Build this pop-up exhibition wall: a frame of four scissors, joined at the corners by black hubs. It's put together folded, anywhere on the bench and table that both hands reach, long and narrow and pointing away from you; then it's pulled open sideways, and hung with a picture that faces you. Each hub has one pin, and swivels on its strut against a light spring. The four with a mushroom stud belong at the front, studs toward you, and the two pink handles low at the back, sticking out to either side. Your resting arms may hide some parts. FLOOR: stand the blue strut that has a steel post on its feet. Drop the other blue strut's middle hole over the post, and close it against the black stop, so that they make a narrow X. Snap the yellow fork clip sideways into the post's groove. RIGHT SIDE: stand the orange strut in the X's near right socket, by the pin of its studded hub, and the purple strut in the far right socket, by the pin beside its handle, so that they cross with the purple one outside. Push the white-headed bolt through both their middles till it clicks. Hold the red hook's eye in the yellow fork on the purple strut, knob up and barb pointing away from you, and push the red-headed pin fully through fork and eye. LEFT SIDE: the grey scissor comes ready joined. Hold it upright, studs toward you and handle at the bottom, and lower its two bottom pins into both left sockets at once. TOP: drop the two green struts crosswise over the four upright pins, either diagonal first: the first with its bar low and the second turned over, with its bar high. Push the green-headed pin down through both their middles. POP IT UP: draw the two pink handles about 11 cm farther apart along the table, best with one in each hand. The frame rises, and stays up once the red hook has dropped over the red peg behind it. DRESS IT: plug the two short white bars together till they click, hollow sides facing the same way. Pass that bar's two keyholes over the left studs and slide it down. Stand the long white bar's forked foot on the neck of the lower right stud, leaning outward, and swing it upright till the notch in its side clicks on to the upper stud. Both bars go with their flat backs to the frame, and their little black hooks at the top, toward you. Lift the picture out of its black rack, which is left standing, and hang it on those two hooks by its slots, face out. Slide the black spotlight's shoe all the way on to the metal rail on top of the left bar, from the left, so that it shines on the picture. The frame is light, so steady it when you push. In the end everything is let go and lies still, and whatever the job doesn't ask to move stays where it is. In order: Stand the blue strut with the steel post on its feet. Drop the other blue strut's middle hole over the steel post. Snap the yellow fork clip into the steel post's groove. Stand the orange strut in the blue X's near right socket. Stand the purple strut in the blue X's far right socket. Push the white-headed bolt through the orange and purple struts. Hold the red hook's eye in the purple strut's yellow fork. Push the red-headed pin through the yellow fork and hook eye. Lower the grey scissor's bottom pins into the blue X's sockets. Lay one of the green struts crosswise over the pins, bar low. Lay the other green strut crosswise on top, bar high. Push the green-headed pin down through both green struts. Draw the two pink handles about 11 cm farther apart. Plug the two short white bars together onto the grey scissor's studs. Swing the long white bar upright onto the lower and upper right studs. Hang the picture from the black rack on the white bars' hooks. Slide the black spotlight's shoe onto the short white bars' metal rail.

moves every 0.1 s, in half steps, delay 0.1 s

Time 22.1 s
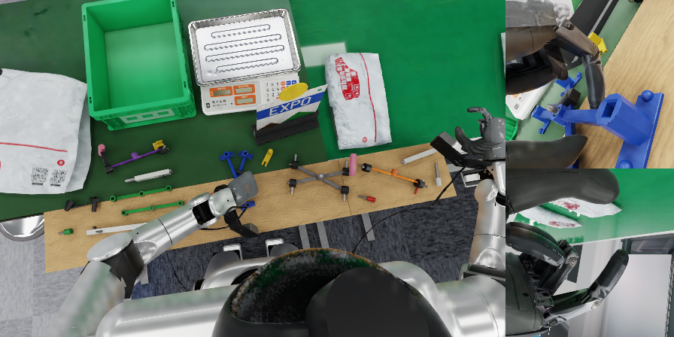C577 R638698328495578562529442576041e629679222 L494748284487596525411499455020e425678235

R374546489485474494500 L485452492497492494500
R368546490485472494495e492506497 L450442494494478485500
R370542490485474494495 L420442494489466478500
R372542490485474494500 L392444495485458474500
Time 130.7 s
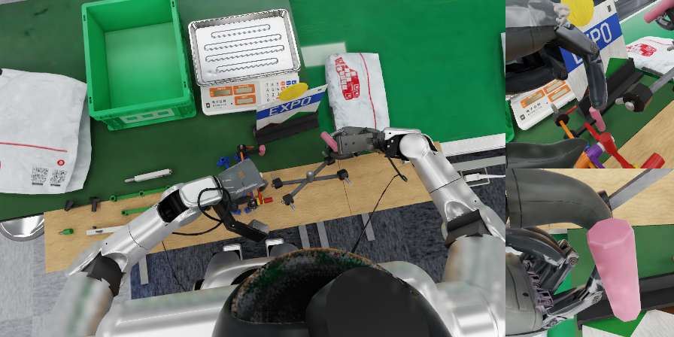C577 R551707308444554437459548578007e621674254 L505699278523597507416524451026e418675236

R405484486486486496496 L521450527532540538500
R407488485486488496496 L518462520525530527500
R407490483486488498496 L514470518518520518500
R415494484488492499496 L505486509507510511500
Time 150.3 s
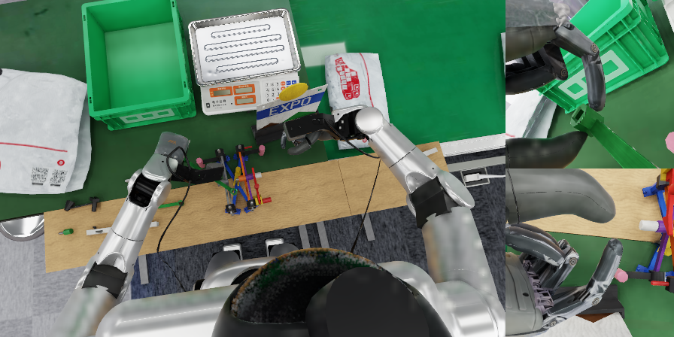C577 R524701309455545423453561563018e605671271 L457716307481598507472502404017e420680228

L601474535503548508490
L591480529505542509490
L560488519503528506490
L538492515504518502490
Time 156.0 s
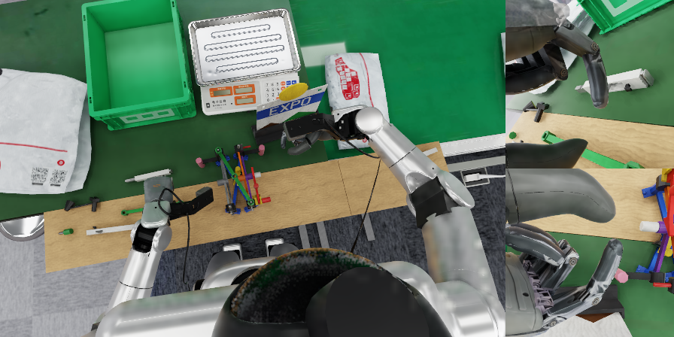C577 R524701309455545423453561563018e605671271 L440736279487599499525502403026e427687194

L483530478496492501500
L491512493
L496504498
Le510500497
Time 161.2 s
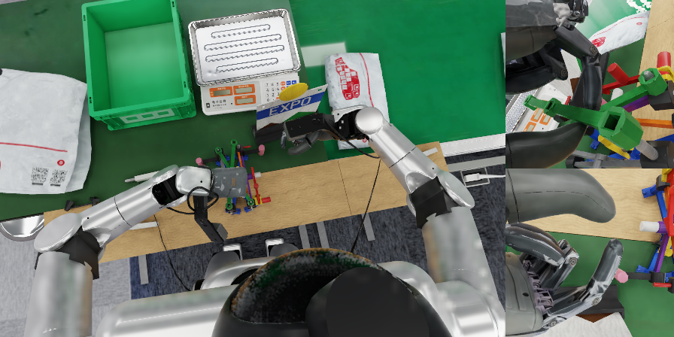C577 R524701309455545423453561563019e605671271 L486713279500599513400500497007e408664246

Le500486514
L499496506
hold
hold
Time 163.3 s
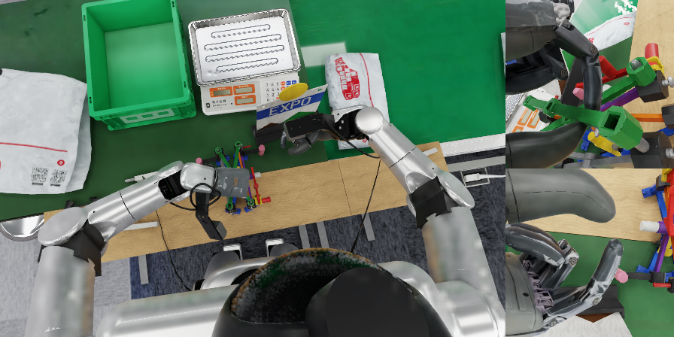C577 R524701309455545423453561563019e605671271 L487718279500599510400500500007e410663248

L500514498
L498514498504500500495
L498516498504500500495
L498510498
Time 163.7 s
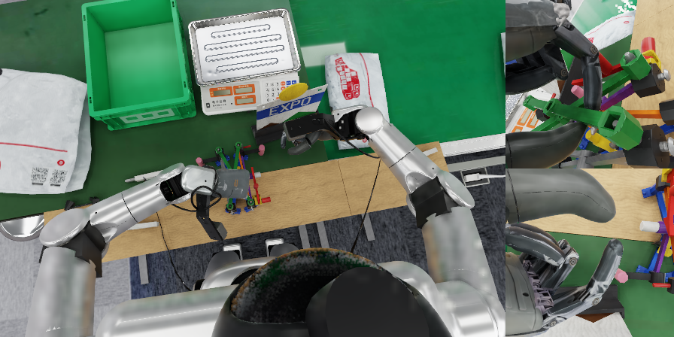C577 R524701309455545423453561563019e605671271 L487720279500599513400500500007e411664248

L498510498502500500495
L498510498
L498508498
L498504498
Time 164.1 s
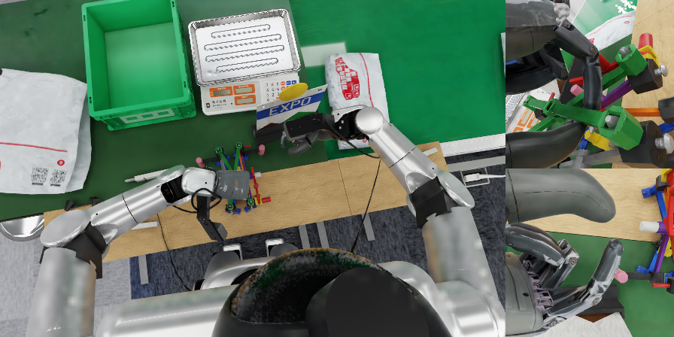C577 R524701309455545423453561563019e605671271 L487721279500599515400500500007e411665247

L498504498
L498504498
L498504498
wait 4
L500500498500500500523
L500500498500500500523
L500500498500500500514
hold
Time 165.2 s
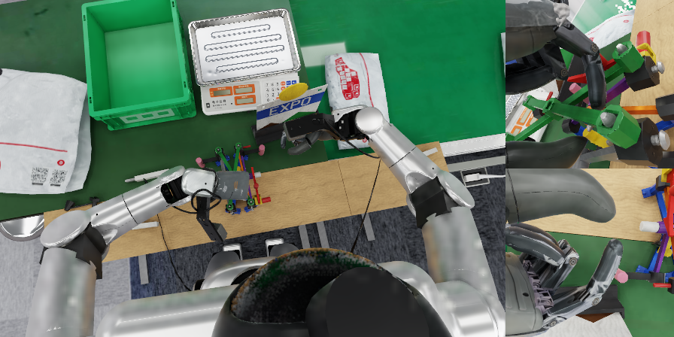C577 R524701309455545423453561563019e605671271 L487721279500599514400500500023e411665247

hold
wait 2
L500488500
L500476498
L500462498
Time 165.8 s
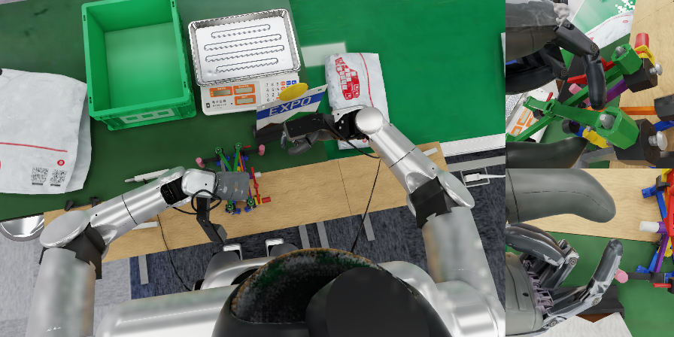C577 R524701309455545423453561563019e605671271 L487720278500599514400500500023e410664247

L500456498
L478468499498490498500
L458482499495482495500
L414496493489464493500
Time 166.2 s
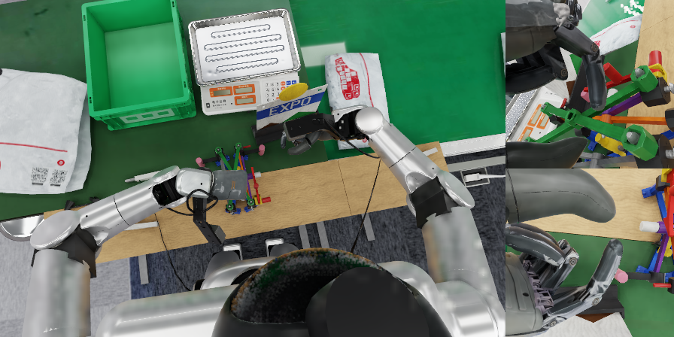C577 R524701309455545423453561563019e605671271 L484713278501599513400501496023e405663245

L385500488485450490500
L357514480485442494500
L352522474485440494500
L353528470485442494500
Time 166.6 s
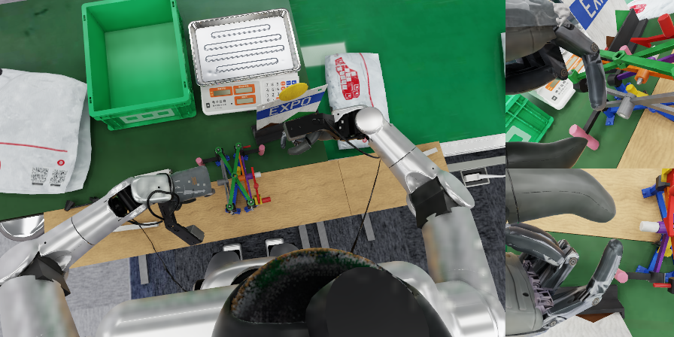C577 R524701309455545423453561563019e605671271 L462713276505600506409507460023e389662229

L353534470486444498500
L353536468488448501500
L355538466490448501500
L357540464492450503500
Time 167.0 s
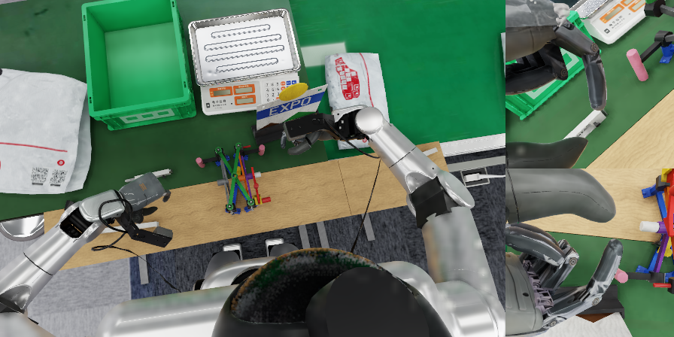C577 R524701309455545423453561563019e605671271 L434718272508600501432506427023e377654210

L360542463492452503500
L360542463493454505500
L360542463495454505500
L363542463495456505500
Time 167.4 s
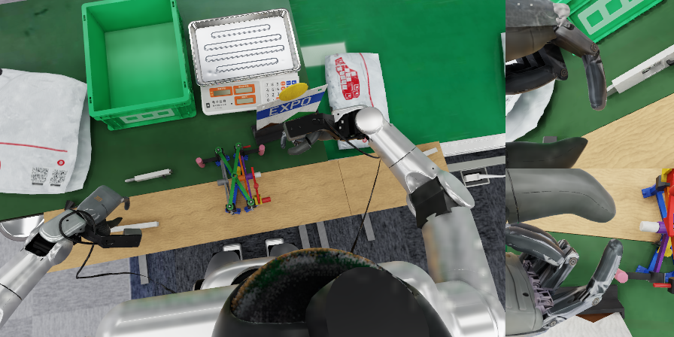C577 R524701309455545423453561563019e605671271 L405726266507600500461503408023e372646199

L363542463497458508500
L367538464499458508500
L369538464499458508500
L383536467499464508500
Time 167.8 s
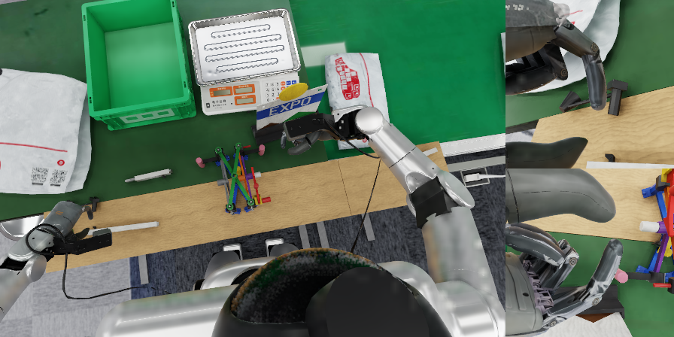C577 R524701309455545423453561563019e605671271 L374735258501600500495500400023e371645195

L400534474499470506500
L435524484500480504500
L463514493502488502500
L485504504504494500500
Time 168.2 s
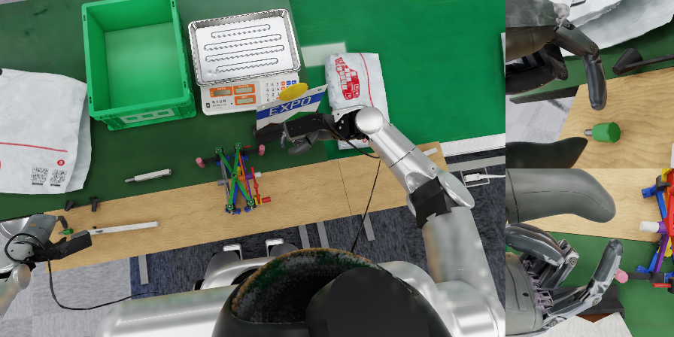C577 R524701309455545423453561563019e605671271 L359740253497600498509499400023e373648194

L495500505
L501498508
L499498508
L499496506
L499496506
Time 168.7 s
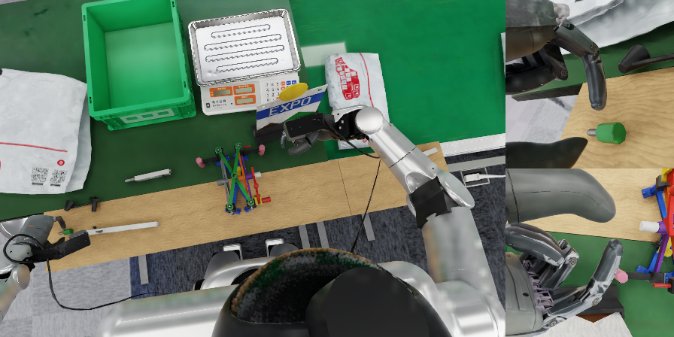C577 R524701309455545423453561563019e605671271 L358740254497600499511500401023e373649195

L500498504
hold
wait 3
L504504502499498508500
L504510502496496516500
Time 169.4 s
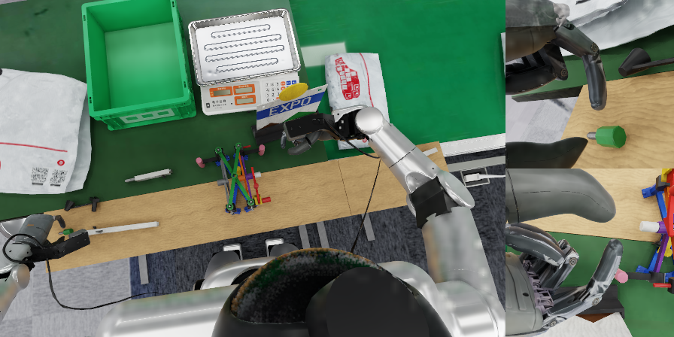C577 R524701309455545423453561563019e605671271 L358740254496600500512500401023e373649195

L508522497493494521500
L506532497493492527500
L508536497496494520496
L506534501497498512500
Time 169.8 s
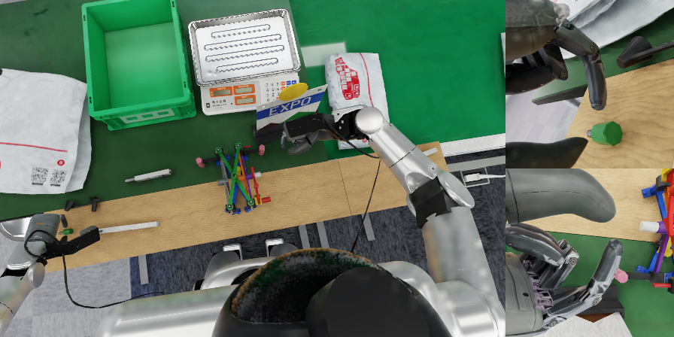C577 R524701309455545423453561563019e605671271 L358745255478597496517500402023e375652195

L500526498497498506500
L502518500
L500510498
L502506498
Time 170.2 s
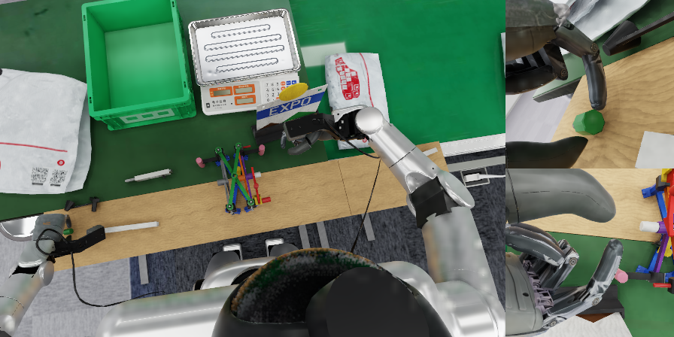C577 R524701309455545423453561563019e605671271 L358749255476597495519499402022e377655196

L502504498500502500479
L502502498500502500479
L500502498500502500488
L500502498498502500488
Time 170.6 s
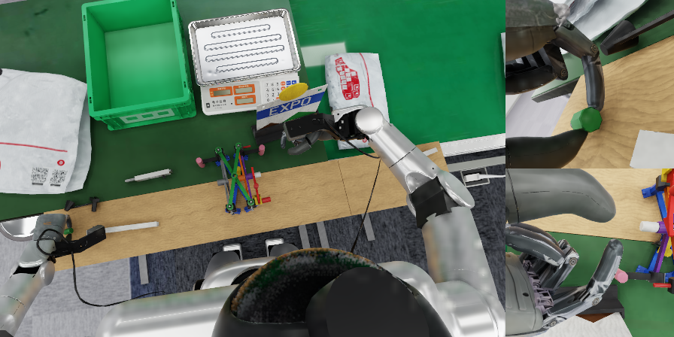C577 R524701309455545423453561563019e605671271 L358749255476597495518500402015e377655196

L500502498498500500488
L500496498
L500488496
L499472496
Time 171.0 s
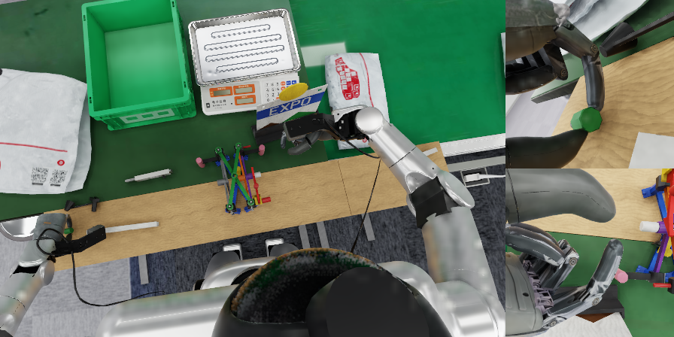C577 R524701309455545423453561563019e605671271 L358748255476597495518499402015e376654196

L497460496
L494462497
L495470495
L496484498
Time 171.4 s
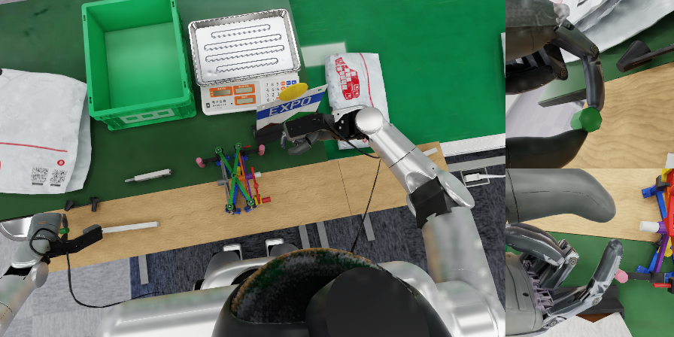C577 R524701309455545423453561563019e605671271 L359741255476597495518499402015e373649194

L494494497
hold
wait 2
L516492504500500496490
L533484508501500490490
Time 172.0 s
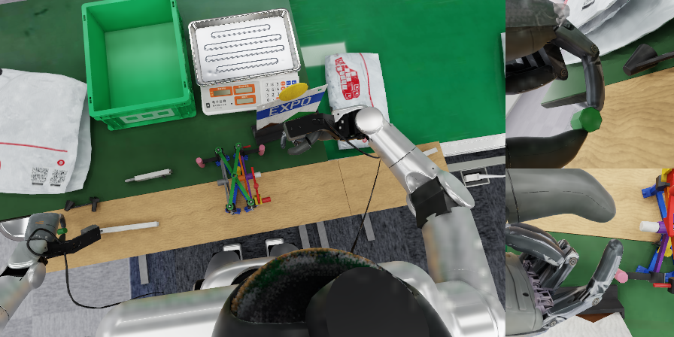C577 R524701309455545423453561563019e605671271 L359740255477597495518499402015e372647194

L568470520504502480490
L591460527505502474490
L609454532504504470490
L615454532504504468490
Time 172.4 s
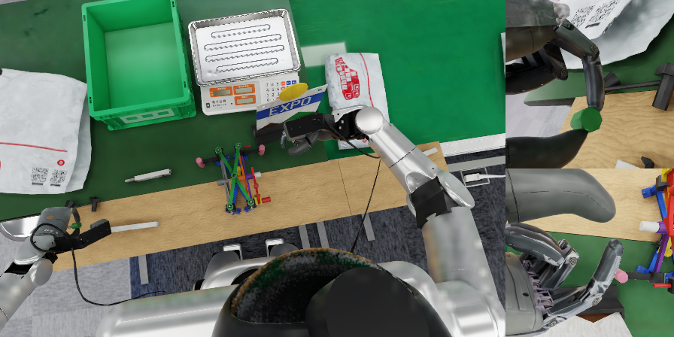C577 R524701309455545423453561563019e605671271 L374734259492600497517499401015e371644194

L618454537506504467490
L620454541506502465490
L624456541506502465490
L626458542508504465490
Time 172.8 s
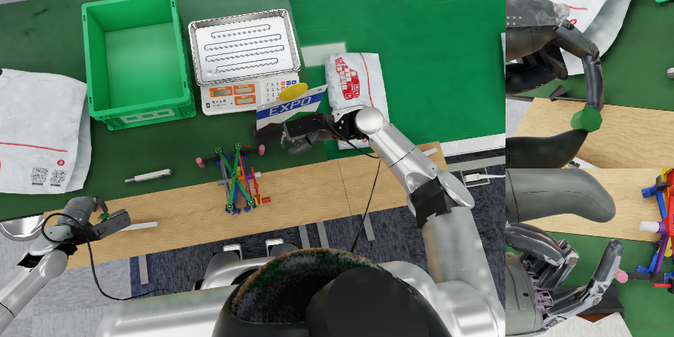C577 R524701309455545423453561563019e605671271 L402724267520598501515498401015e372646195

L628462542509504463490
L628464544507502463490
L632464544507502463490
L634466545507504463490
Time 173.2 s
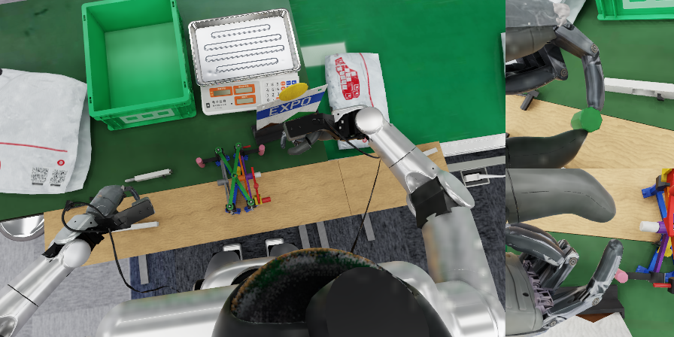C577 R524701309455545423453561563019e605671271 L424718274541591504513498401015e376654198

L634470541507504463490
L634470543507502463490
L636474543507502461490
L636474543507502461490
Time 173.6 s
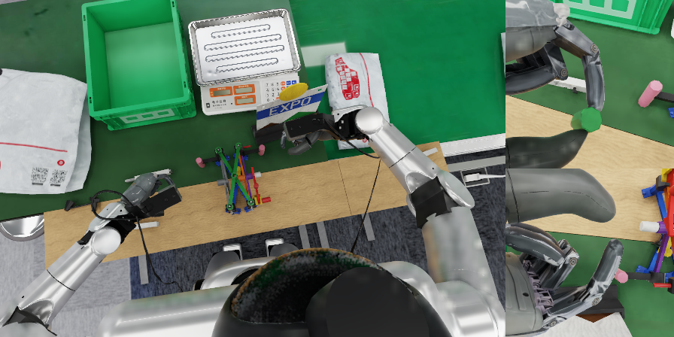C577 R524701309455545423453561563019e605671271 L454712283566575506510499401015e388668205

L636476541507502461490
L634476541507504463490
L618482537506504467490
L605484533506502470490
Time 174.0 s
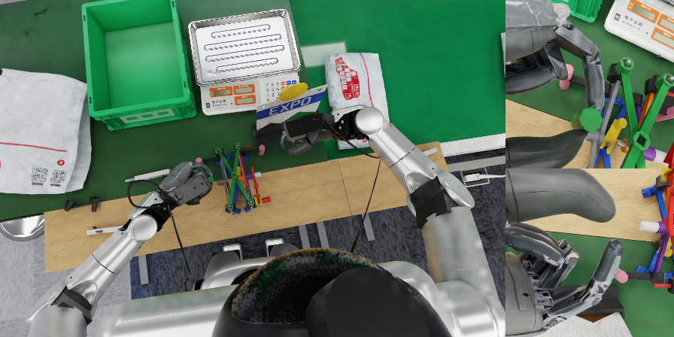C577 R524701309455545423453561563019e605671271 L476709290581558507509501400015e402678211

L572490521502500480490
L547490514502500486490
L519494508503500494490
L510496503
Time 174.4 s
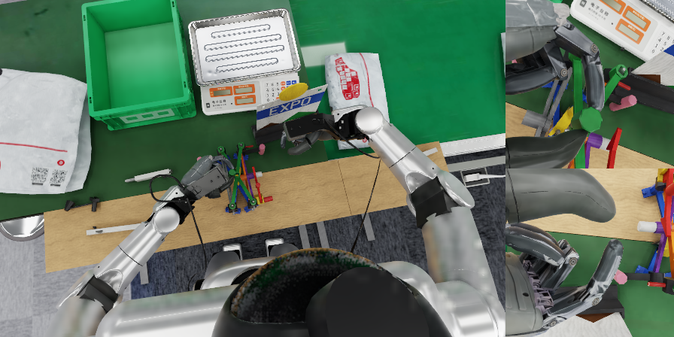C577 R524701309455545423453561563019e605671271 L488708293588547508508502400015e413682215

hold
hold
hold
hold
